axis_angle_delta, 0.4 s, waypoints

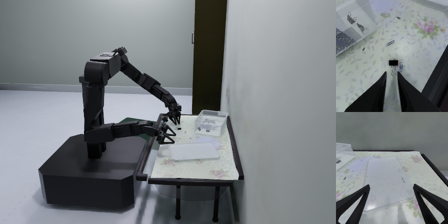R 438 -217 105, 93 1 -37, 2 -100 1, 99. L 424 183 34, 37 -47 -80, -78 -62 0, 24. Camera 598 -1754 828, -12 93 -34, 99 12 0

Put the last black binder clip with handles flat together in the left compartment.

right position: -0.1 0.0 -0.3
left position: -0.2 -0.4 -2.1; rotation: -0.70 0.55 -0.46 0.5; gripper: 2.5
